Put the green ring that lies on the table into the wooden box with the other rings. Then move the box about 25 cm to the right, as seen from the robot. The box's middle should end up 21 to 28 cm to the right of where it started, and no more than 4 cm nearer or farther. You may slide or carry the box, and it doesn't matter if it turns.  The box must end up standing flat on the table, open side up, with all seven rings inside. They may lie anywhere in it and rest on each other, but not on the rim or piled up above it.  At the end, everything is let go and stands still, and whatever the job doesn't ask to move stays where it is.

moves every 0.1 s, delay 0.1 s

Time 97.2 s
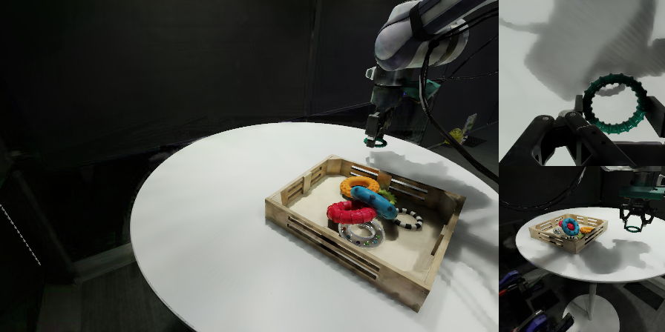C529 R590578414498600501430499429064e626468307

R472470458499503497490
R484481470499503497490
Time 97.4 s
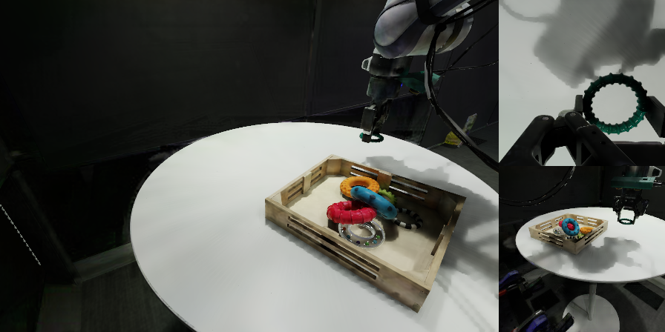C529 R584573408497600501430499429064e626464302

R483485471499503497490
R480487471499503497490
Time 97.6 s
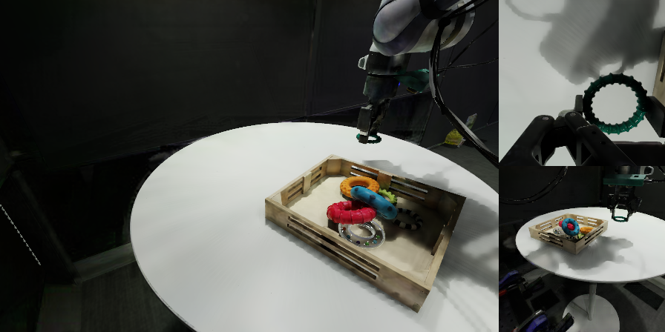C529 R580571403498600500430499428064e626462300

R475487467500503497490
R479487474500503497490
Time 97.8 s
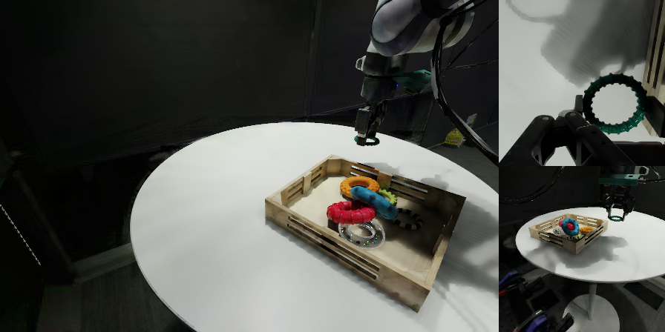C529 R577571399498600500430498429064e625462298

R478486473501503497490
R476486473501503498490
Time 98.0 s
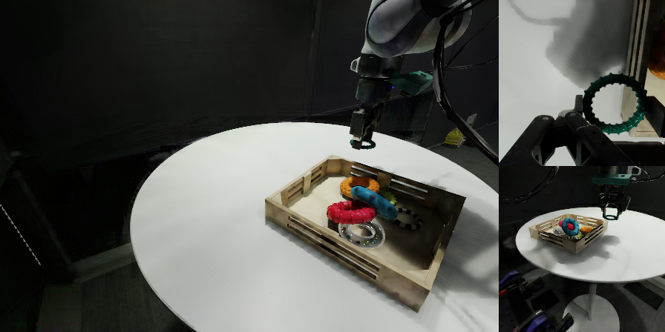C529 R572571395499600499430498429064e625461296

R473487470501503498490
R479487477502503498490
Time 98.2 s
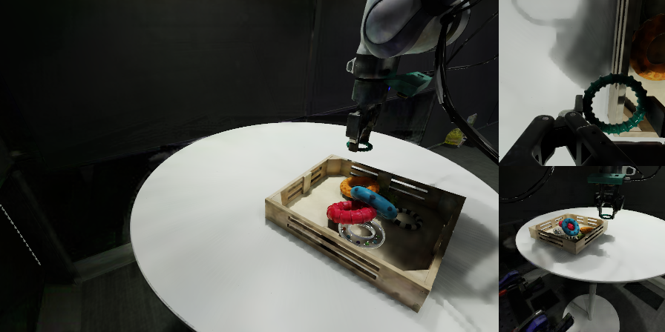C529 R568571391499600499430498429064e624460295

R478488476502503498490
R476489475502503498490
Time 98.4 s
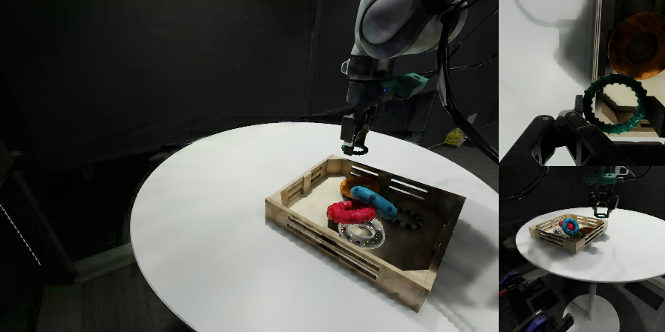C529 R564571386499600498430498429064e623459293

R472490472502503499490
R478489479502503499490
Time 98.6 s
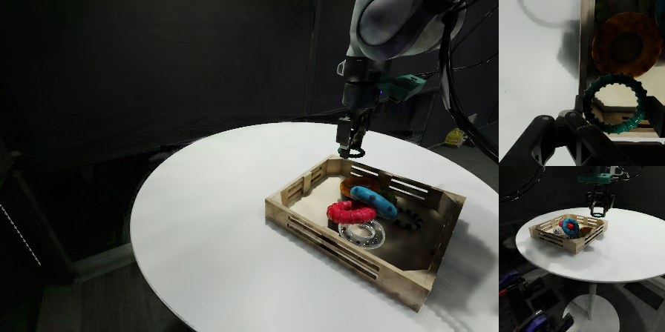C529 R560571382499600498430498429064e623459292

R477492478502503498490
R477494478502503498490
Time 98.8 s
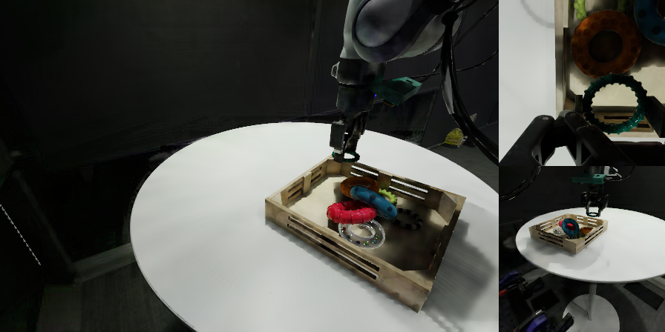C529 R555571378499600498430498428064e622459290

R476496477503503498490
R478496480503503499490
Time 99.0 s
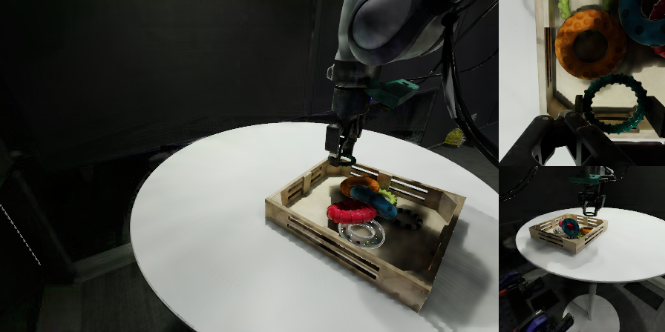C529 R552572375499600498430498429064e621459289

R482497484503503499490
R486498488502504498490
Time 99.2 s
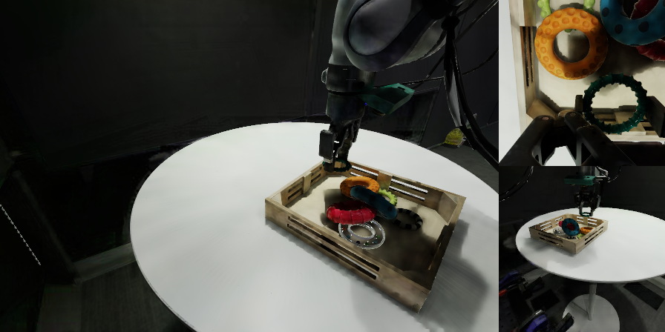C529 R548573371499600498430498428064e620459288

R490498492502504498490
R491498495502503498490
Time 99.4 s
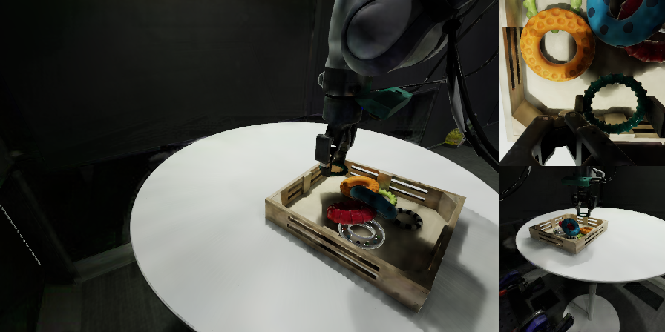C529 R546574368499600498430498429064e619459288

R492498498503503498490
R492498499503503498490
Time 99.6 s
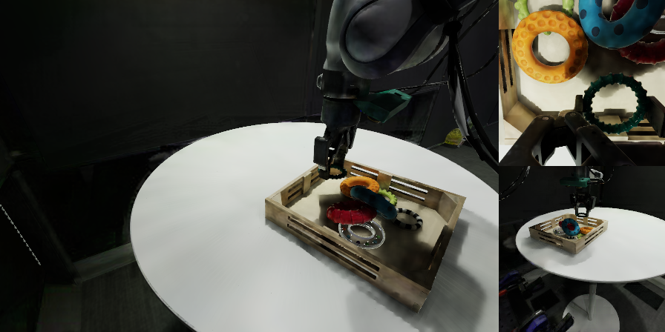C529 R545575366499600498430498429064e619459287

R492498499503503498490
R491499499502503498490
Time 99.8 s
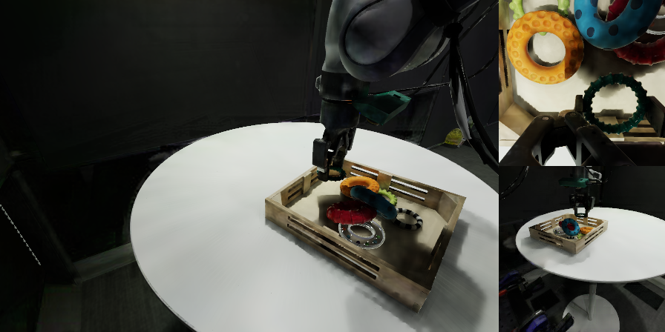C529 R544575365499600498430498429064e619459287

R491499500502503498490
R493498502502503499490
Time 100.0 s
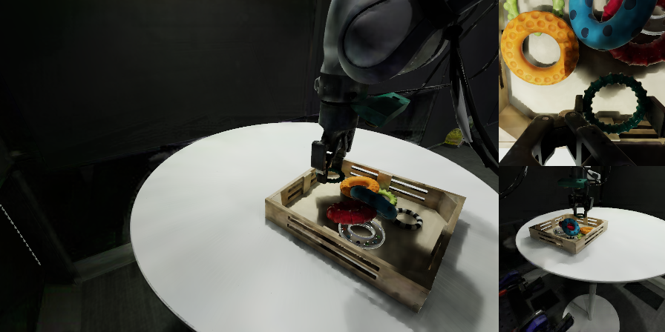C529 R543576364499600498430498429064e618459287

R494496504503503499490
R496495505503503499490
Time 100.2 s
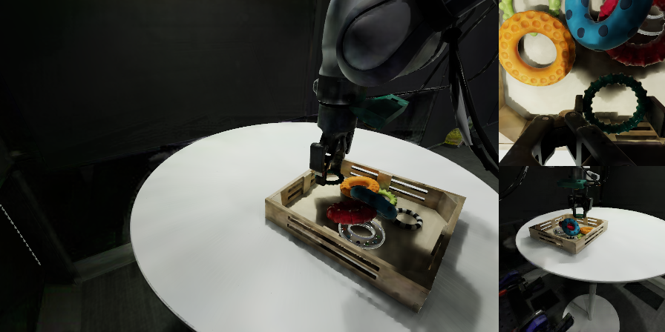C529 R543576364499600498430498429064e618459287

R496494505502503498490
R497494505502503498490
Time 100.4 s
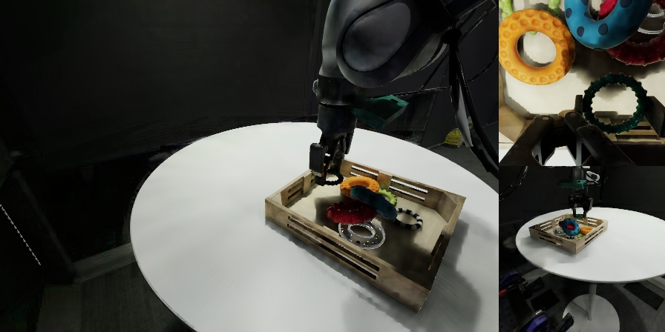C529 R542577364499600498430498429064e618459287

R497494505502503498490
R497494505502502498490
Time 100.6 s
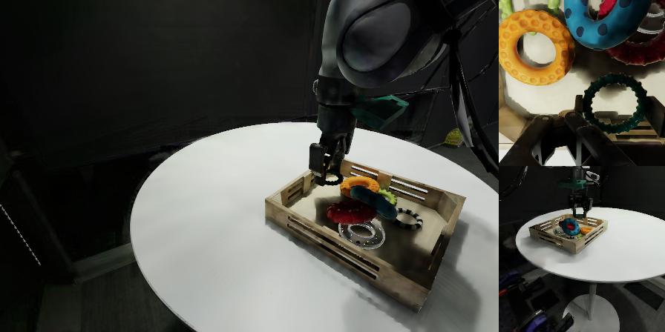C529 R542576364499600499429498429064e618459287

R498495505
R499496504
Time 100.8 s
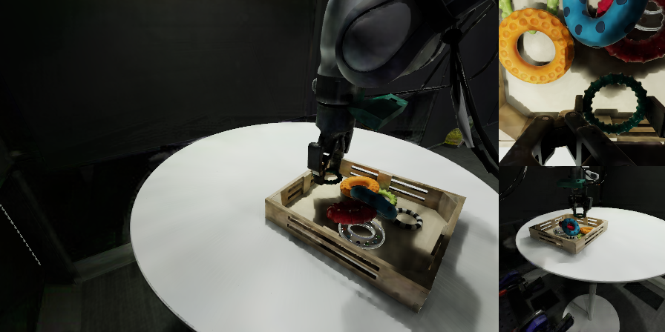C529 R542576364500600500428500430064e618459286

R500498502
R501500501
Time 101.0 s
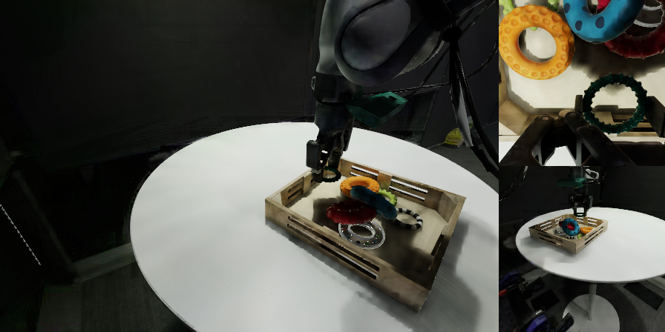C529 R541575365500600501428500431064e617459286

hold
R501502500
